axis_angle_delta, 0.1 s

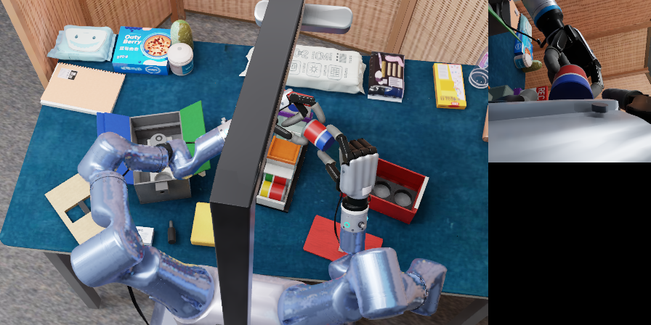R 359 -128 327, 61 79 -2, 18 -11 98, 69, tips -23 61 137, -29 148 136, -29 83 76, -47 87 73, -63 88 64. L 387 -91 328, -60 -80 3, 68 -49 54, 46, tips 33 76 136, 38 141 134, 36 85 76, 53 87 71, 71 91 66. Camera -339 -48 1463, 48 7 -87, 15 -99 0

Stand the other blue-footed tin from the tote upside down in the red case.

right position: 0.3 0.2 0.0; rotation: -0.18 0.07 -0.98 0.1; gripper: 2.6; thumb: 0.0 1.2 -0.2; index: 0.0 -1.3 -0.1; middle: 0.0 0.0 0.0; ring: 0.0 0.0 0.0
left position: 0.0 0.0 0.0; gripper: 2.0; thumb: 0.0 0.0 0.0; index: 0.0 -0.1 0.0
